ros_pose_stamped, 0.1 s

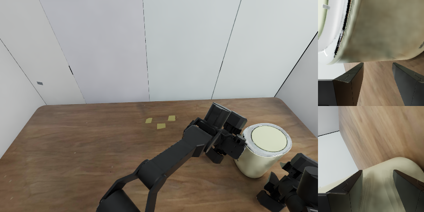R 246 -349 80, 77 -39 -51, -31 46 -83, 39. L 369 -261 81, 22 -82 -53, -38 43 -82, 38. Camera 58 43 574, 72 -5 -69, -7 -100 -1
right_pose: {position: {x: 0.2456, y: -0.3491, z: 0.0795}, orientation: {x: -0.350, y: 0.794, z: -0.386, w: 0.313}}
right_gripper: {position: 0.0394}
left_pose: {position: {x: 0.3687, y: -0.2609, z: 0.0814}, orientation: {x: 0.225, y: -0.844, z: 0.486, w: 0.001}}
left_gripper: {position: 0.0382}

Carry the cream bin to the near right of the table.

right_pose: {position: {x: 0.2207, y: -0.3551, z: 0.0840}, orientation: {x: -0.351, y: 0.793, z: -0.389, w: 0.311}}
right_gripper: {position: 0.0791}
left_pose: {position: {x: 0.3788, y: -0.2326, z: 0.0900}, orientation: {x: 0.231, y: -0.846, z: 0.480, w: -0.010}}
left_gripper: {position: 0.0783}
